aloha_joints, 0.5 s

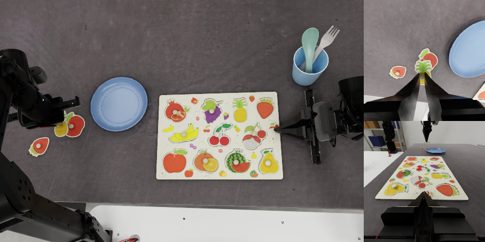R joints 7 112 41 -6 -68 -76, 266 -110 13, -3 93 -37, 100 3 0, 0. L joints 22 96 68 -62 0 10, 267 417 67, -1 0 -100, 23 -97 0, 11. Camera -3 1 842, 33 14 -93, 4 -99 -13
[0.387, 1.675, 1.182, -1.074, -0.006, 0.171, 0.12, 0.129, 1.947, 0.724, -0.109, -1.181, -1.329, 0.00]

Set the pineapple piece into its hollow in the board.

[0.052, 1.634, 1.134, -1.072, -0.014, -0.058, 0.00, 0.129, 1.950, 0.722, -0.112, -1.139, -1.330, 0.00]
